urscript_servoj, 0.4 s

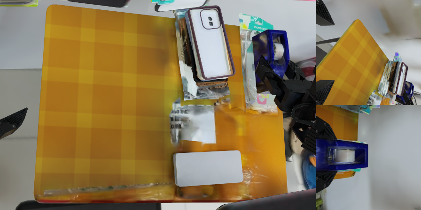R joints 27 -64 2 -126 -72 19 -35, 430 -339 66, 76 -2 -65, -2 -100 0, 50. L joints 35 44 28 -136 23 37 -51, 344 247 139, 45 -65 -62, -82 -57 0, 98. Camera 154 194 903, 19 -27 -94, -6 -96 27
servoj([0.4646, -1.1114, 0.0355, -2.1950, -1.2528, 0.3281, -0.6110]) # right
rq_move(131) # right
servoj([0.6068, 0.7743, 0.4809, -2.3790, 0.3997, 0.6457, -0.8848]) # left
rq_move(11) # left

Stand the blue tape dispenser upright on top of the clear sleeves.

servoj([0.4669, -1.1086, 0.0318, -2.1923, -1.2572, 0.3250, -0.6104]) # right
rq_move(48) # right
rq_move(12) # left
